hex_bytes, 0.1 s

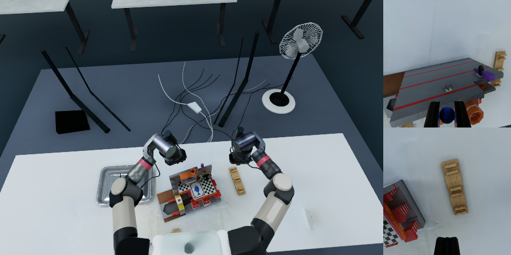R 250 1189 580, 0 100 -1, 100 0 0, 0. L -88 1149 576, 27 96 12, 93 -29 23, 15. Camera 1426, -1 82 57, 100 2 0

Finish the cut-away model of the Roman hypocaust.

800800800800800800FFF7EE81A8047FF7F6814FFF
